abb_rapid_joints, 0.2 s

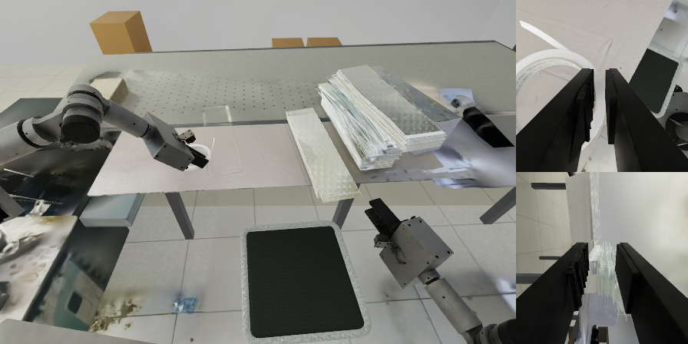R joints 99 -65 -121 -115 -58 35 -2, 509 -218 55, 90 43 -1, 1 1 100, 26. L joints 37 51 -55 -110 -56 73 -21, 587 238 91, 38 -44 -81, -75 -66 0, 10. Base. Head 8 46. Camera 126 8 549, 69 11 -72, 14 -99 -2
T_ROB_R: MoveAbsJ [99.3,-65.1,-121.5,-114.9,-57.7,35.3,-1.7], vmax, fine, tool0;
T_ROB_R: g_MoveTo 25.7;
T_ROB_L: MoveAbsJ [37.5,50.5,-54.7,-109.5,-56.4,72.6,-21.5], vmax, fine, tool0;
T_ROB_L: g_MoveTo 9.9;
Set_base [0.0,0.0,0.0];
Set_head [7.9,45.9];

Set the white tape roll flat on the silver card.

T_ROB_R: MoveAbsJ [98.3,-63.4,-120.7,-115.9,-57.7,35.1,-0.5], vmax, fine, tool0;
T_ROB_R: g_MoveTo 25.0;
T_ROB_L: MoveAbsJ [36.1,52.1,-53.5,-109.2,-54.7,73.0,-23.5], vmax, fine, tool0;
T_ROB_L: g_MoveTo 0.0;
